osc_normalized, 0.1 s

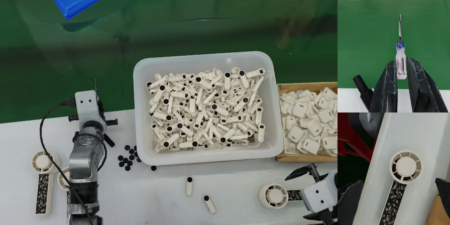R 131 -294 111, -16 53 -83, 96 27 -1, 80. L 418 156 14, 77 0 -63, 3 -100 2, 9. Camera 149 -11 867, 26 -2 -97, -10 -100 0

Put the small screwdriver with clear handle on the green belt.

[0.000, 0.000, 0.000, 0.000, 0.000, 0.000, -0.98, -0.005, 0.001, -0.026, -0.001, 0.005, -0.001, 1.00]
